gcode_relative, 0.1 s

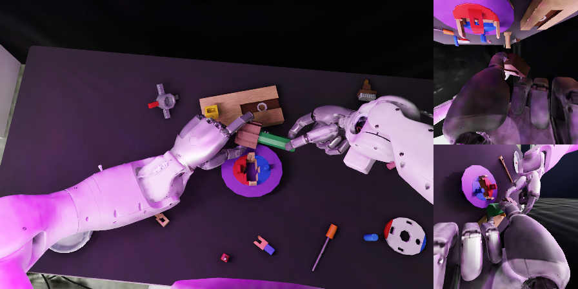R 469 -87 153, -46 70 -54, -60 20 77, 23, tips -45 -80 198, -43 -113 199, -24 -78 97, -4 -79 90, 16 -86 80. L 486 17 139, 44 -66 -60, 76 -8 65, 59, tips -50 67 197, -51 140 198, -24 82 99, -5 83 92, 16 87 82. Camera 238 50 953, 26 3 -97, 11 -99 0

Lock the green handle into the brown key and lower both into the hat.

T1 G91 G1 X0.1 Y0.2 Z0.4 A0.0 B-0.2 C0.1 S0.0
T2 G91 G1 X0.2 Y0.0 Z0.4 A0.0 B0.0 C0.0 S15.1
